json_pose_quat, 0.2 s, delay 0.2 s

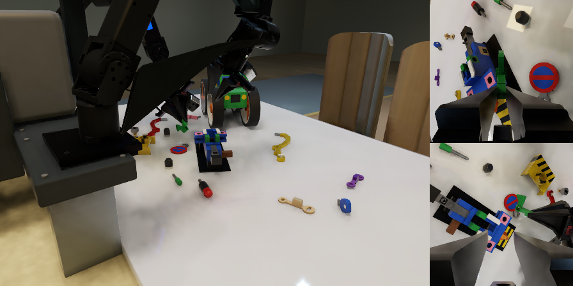R 333 -109 200, -22 45 -86, -6 88 48, 28. L 324 31 95, -6 -75 -66, -34 64 -69, 11. Camera -146 -737 383, 56 74 -37, 79 -61 0
{"right": {"position": [0.333, -0.109, 0.200], "rotation": [0.100, 0.057, -0.963, -0.242], "gripper": 0.028}, "left": {"position": [0.324, 0.031, 0.095], "rotation": [0.100, 0.146, -0.899, 0.401], "gripper": 0.011}}

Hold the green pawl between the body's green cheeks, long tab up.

{"right": {"position": [0.333, -0.059, 0.175], "rotation": [0.228, -0.030, -0.937, -0.263], "gripper": 0.029}, "left": {"position": [0.326, 0.020, 0.120], "rotation": [0.090, 0.080, -0.863, 0.491], "gripper": 0.000}}
